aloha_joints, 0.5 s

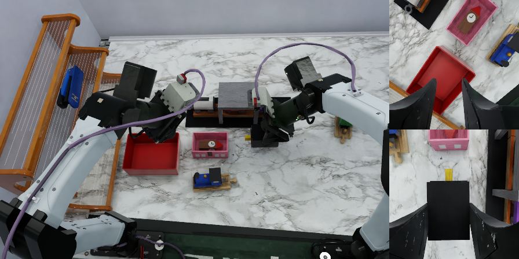R joints 24 100 71 -41 -42 -60, 302 -68 90, -6 72 -69, 100 4 -4, 52. L joints -21 70 68 -55 12 29, 260 184 185, 42 -39 -82, -77 -62 -10, 34. Camera -128 5 865, 49 14 -86, 8 -99 -12
[-0.370, 1.221, 1.188, -0.959, 0.217, 0.504, 0.40, 0.412, 1.745, 1.247, -0.715, -0.735, -1.051, 0.61]

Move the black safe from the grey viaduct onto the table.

[-0.373, 1.213, 1.160, -0.942, 0.189, 0.483, 0.39, 0.397, 1.788, 1.020, -0.374, -0.737, -1.063, 0.13]
